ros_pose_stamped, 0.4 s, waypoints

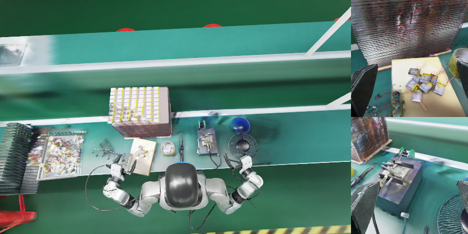R 164 -274 184, 87 41 -27, 42 -91 -4, 82. L 162 282 174, 90 -36 -25, -37 -93 3, 82. Camera 17 19 1101, 37 0 -93, -4 -100 -2
right_pose: {position: {x: 0.1636, y: -0.2735, z: 0.1842}, orientation: {x: -0.782, y: -0.160, z: -0.585, w: 0.145}}
right_gripper: {position: 0.0822}
left_pose: {position: {x: 0.1619, y: 0.2822, z: 0.1743}, orientation: {x: 0.779, y: -0.138, z: 0.598, w: 0.127}}
left_gripper: {position: 0.0822}

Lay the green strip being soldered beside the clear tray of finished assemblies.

left_pose: {position: {x: 0.1599, y: 0.2870, z: 0.1603}, orientation: {x: 0.822, y: -0.133, z: 0.542, w: 0.112}}
left_gripper: {position: 0.0271}
